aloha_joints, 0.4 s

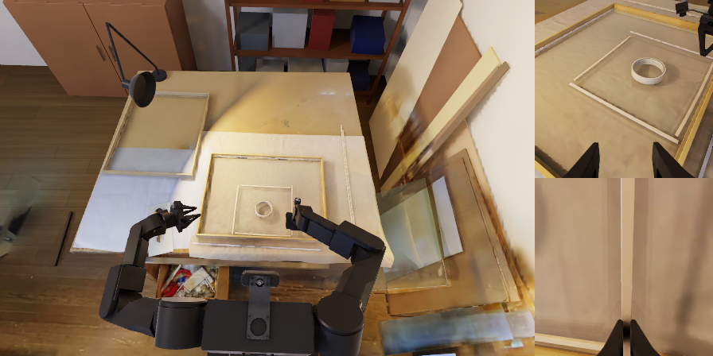R joints -54 28 79 -83 -89 -50 59, 456 -126 31, 1 17 -98, -1 -98 -17, 4. L joints 16 -47 -9 81 53 -57 -27, 448 282 186, 51 -79 -35, -84 -54 0, 33. Camera -96 -19 1330, 53 1 -85, 3 -100 1
[0.287, -0.815, -0.159, 1.406, 0.918, -1.003, -0.463, 0.33, -0.943, 0.480, 1.385, -1.449, -1.557, -0.875, 1.037, 0.04]

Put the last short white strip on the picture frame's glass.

[0.287, -0.815, -0.159, 1.406, 0.918, -1.003, -0.463, 0.35, -0.928, 0.477, 1.384, -1.421, -1.559, -0.861, 1.027, 0.00]
